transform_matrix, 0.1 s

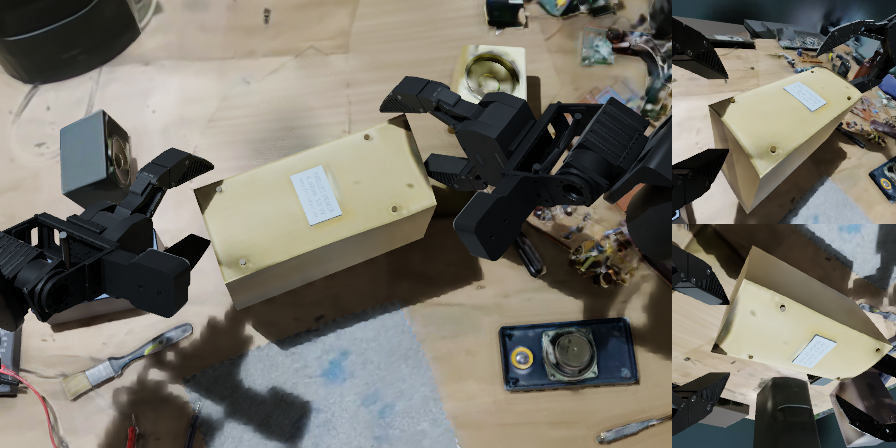R 498 -119 204, 44 54 -72, 57 45 68, 87. L 450 115 198, 50 -54 -68, -70 21 -68, 88. Camera 154 6 1054, 28 -4 -96, -13 -99 0
right matrix: -0.697 0.570 0.435 0.498 0.709 0.455 0.540 -0.119 0.110 0.685 -0.721 0.204; gripper: 0.087
left matrix: -0.511 -0.700 0.499 0.450 -0.815 0.209 -0.541 0.115 0.274 -0.683 -0.677 0.198; gripper: 0.088

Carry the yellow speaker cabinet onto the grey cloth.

right matrix: -0.709 0.566 0.420 0.452 0.691 0.441 0.573 -0.103 0.139 0.696 -0.704 0.209; gripper: 0.084
left matrix: -0.564 -0.675 0.476 0.419 -0.777 0.239 -0.583 0.104 0.279 -0.698 -0.659 0.208; gripper: 0.085
